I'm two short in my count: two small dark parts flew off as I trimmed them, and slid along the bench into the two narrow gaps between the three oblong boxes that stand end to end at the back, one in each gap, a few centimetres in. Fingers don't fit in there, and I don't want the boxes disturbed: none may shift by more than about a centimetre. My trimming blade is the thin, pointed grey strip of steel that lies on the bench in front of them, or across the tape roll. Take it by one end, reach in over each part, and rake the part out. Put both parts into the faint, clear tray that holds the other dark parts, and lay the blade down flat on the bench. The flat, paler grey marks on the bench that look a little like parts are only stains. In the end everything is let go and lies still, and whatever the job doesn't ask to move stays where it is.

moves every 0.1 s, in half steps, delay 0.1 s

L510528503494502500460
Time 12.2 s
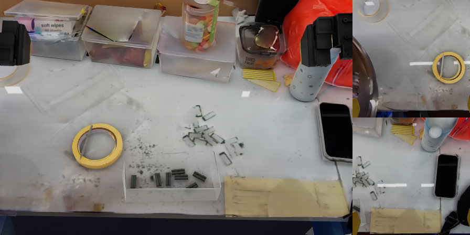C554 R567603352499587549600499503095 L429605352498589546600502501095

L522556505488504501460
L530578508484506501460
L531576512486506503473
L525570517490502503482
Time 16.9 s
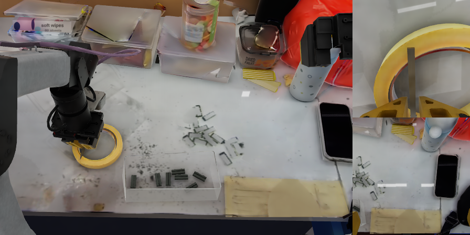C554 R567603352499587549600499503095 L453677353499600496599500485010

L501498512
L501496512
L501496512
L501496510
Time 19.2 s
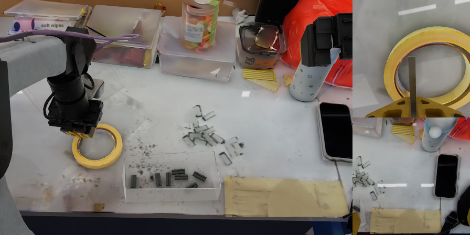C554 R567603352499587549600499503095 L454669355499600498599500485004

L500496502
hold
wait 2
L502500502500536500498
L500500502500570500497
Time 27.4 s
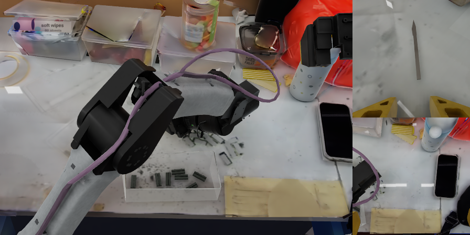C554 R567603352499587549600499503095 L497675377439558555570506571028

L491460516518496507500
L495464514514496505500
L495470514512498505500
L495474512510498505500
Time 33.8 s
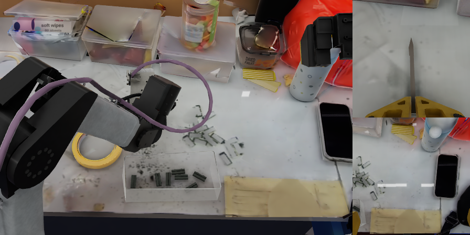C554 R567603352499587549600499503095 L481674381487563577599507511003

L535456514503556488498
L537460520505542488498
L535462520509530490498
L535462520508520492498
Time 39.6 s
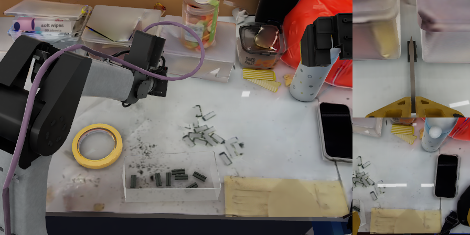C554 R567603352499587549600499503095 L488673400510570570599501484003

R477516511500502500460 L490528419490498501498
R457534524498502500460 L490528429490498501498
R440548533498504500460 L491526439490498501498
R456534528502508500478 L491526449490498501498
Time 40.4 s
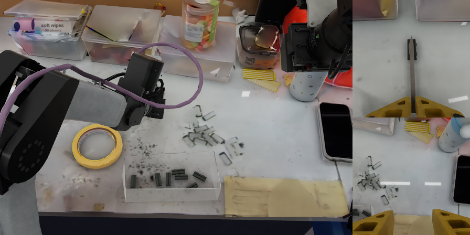C554 R553613357498588547600500505033 L487673386510570571599501484003

R462540538502514500500 L492526460488500501498
R458540540502516498500 L492526464490500501498
R444546543502512498500 L492526460490500501498
R456540536502512498500 L494526462490500501498
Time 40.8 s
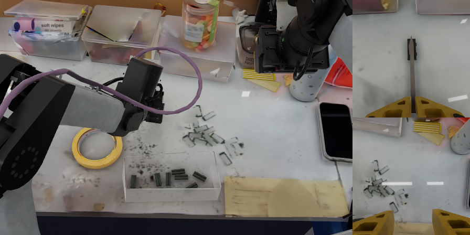C554 R545620362499589546600500503033 L486673383511570571599501484003

R462540536502514498500 L494506468488498501498
R458540538504514498500 L491488474488498501498
R446548541502512498500 L489470477490498501498
R458542534500510498500 L493472484492500502498
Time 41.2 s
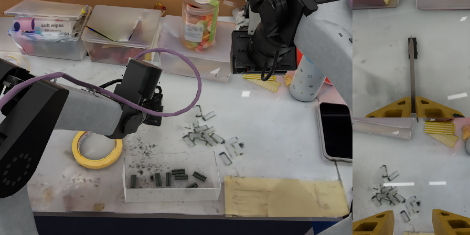C554 R536626367500589545600500501033 L486671381510571570599501484003

R458542534502512500500 L472484499494500500498
R456540536502512500500 L448500507496500500498
R442546539502510498500 L427510512498500500498
R454540534502510498500 L438512507
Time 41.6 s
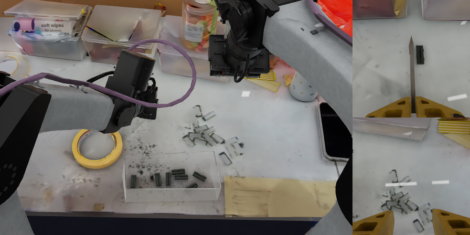C554 R528634371501590543600500499033 L481666382510570570599501486003

R454532538504510498500 L444514505500506500498
R452524544508512500500 L443514511502508498498
R441530549508510500500 L431514514504508496498
R452528540506510500500 L441514513502508496498
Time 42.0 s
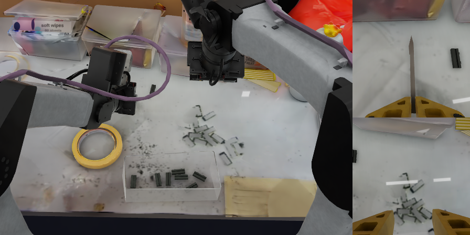C554 R519642376502591541600500497033 L469667385508569572599501488003

R452530538504510498500 L445514513504510496498
R450528541506510498500 L447518515504512496498
R440534545506510498500 L437524515502512496498
R452530536504508498500 L447530509500510498498
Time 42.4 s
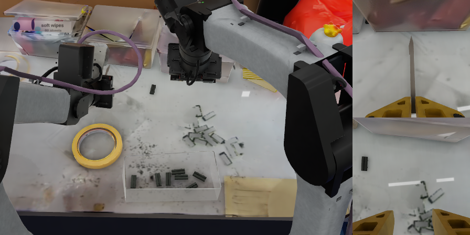C554 R510648381503591541600500495033 L457665390508565576599502489003

R452532534504508498500 L451536509498510498498
R452532538504510498500 L451538511498512496498
R444536543504510498500 L443536515500512494498
R452536534502508498500 L447530515500510496498
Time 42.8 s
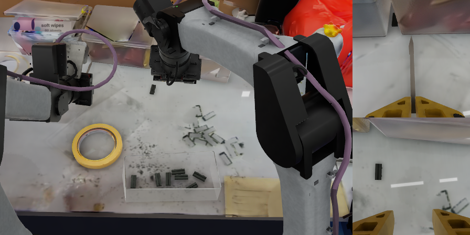C554 R502654386503591541600500493033 L446668393507564577599502489003

R460534528502508498500 L477516513502510496498
R469526522502508496500 L507508512502512496498
R469520524504508496500 L518506509500512494498
R475520519502506496500 L516510505498510494498
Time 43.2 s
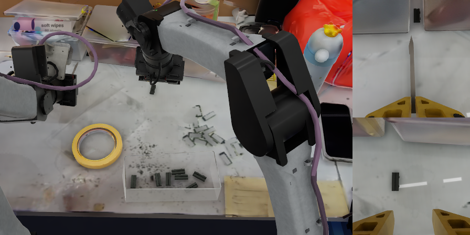C554 R494660390503591541600501491033 L438669394507563578599502489003

R483520511500506494500 L514514503498508494498
R489518509498506494500 L512518501496506496498
R492518508500506494500 L510516501496504496498
R492518506498504494500 L506510500
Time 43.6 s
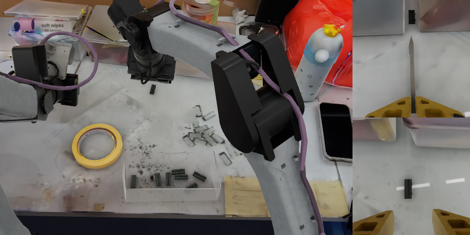C554 R490662393502591541599502489033 L440670395510563577599501486003

R492518504498504492500 L504502500
R490516505500504494500
R496516502500504492500
R502512500498504492500
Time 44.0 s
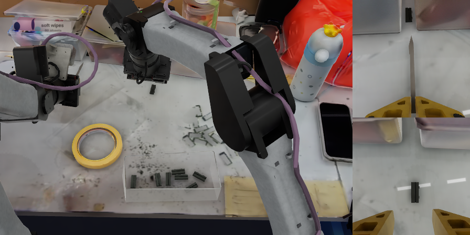C554 R488663394503591541599502489033 L440671395511563577599500485003

R504508502500502492500
R506508500500502494500
R506508498500502494500
R506508498500502494500
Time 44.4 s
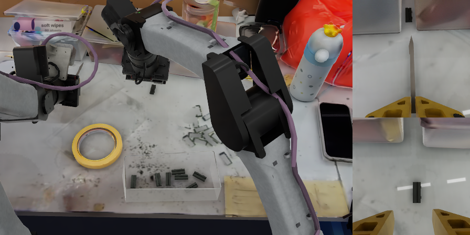C554 R488664394503591541599502489033 L440671395511563577599500485003

R506508498500502494500
R504508498
R502508498
R502506498
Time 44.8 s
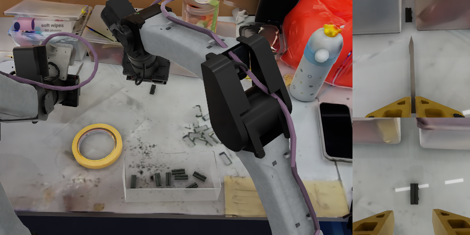C554 R488664394505591541599500488033 L440671395511563577599500485003

hold
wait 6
R499526510500502500500 L502502508498500502498
R501554518 L501504514494500502498
R503572524500504500500 L503504518492500502498
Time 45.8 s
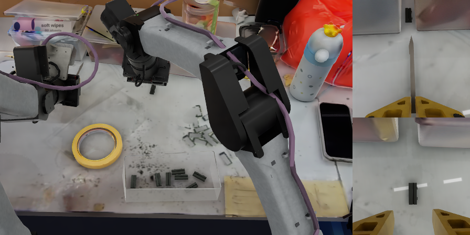C554 R488666394506591541599499488033 L441670395511563577599500485003

R505568520 L501506518488500501498
R503550512 L501510516486500501498
R506534508 L501512516484500501498
R506528508 L501512514486500501498
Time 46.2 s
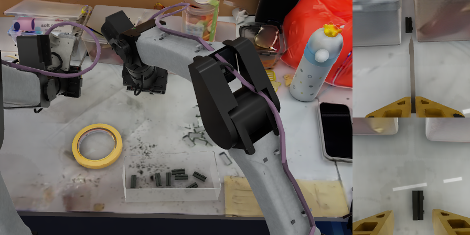C554 R487675395507591540599498488033 L441669400511565575599500485003

R508532506 L505512518484500503498
R508536506 L507512524482500503498
R510530505500502500488 L508510538482500503498
R510524505498502500488 L508508544480498503498
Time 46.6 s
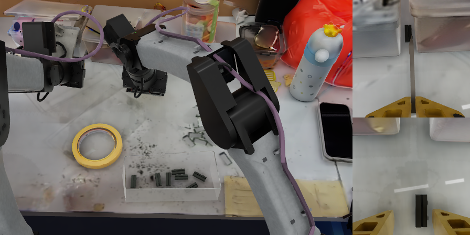C554 R487677396506591541599499488031 L442668406511568572599501484003

R510518503498502500472 L504514542480498501498
R510516505498502500478 L504520536480498501498
R510516503498502500492 L499532516484498501498
R510516503498502500492 L498542500486498501498
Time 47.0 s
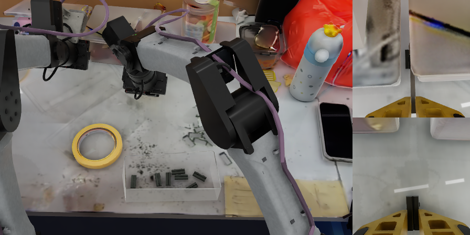C554 R487678396506591541599499488009 L444667416511571569599500484003

R508488494498502500492 L497552490488498501498
R505458484 L496552492492500500498
R501432474 L496542492494500500498
R500404470 L498526494
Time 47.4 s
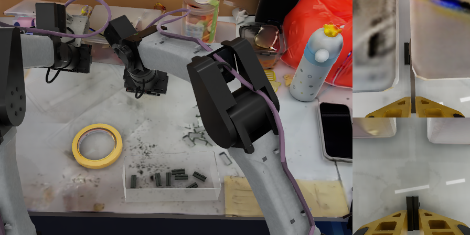C554 R488678396506591541599499486009 L444672416510574566599500485003

R499406476 L493526478
R493412490506498504492 L488528467
R490426495508498504492 L487528447
R488440497508498504492 L486528427492500502498
